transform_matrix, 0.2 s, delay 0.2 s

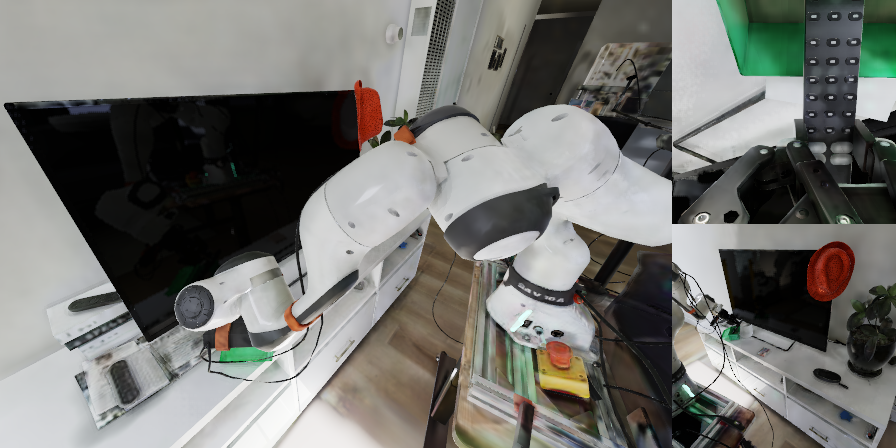R 644 278 104, 38 -57 -73, 83 56 0, 36. Camera 199 598 678, 41 -74 -53, -86 -50 3
matrix: -0.405 0.832 0.380 0.644 0.601 0.555 -0.574 0.278 -0.689 -0.004 -0.725 0.104; gripper: 0.036

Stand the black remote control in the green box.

matrix: -0.417 0.832 0.366 0.644 0.623 0.555 -0.551 0.281 -0.662 -0.002 -0.750 0.085; gripper: 0.000
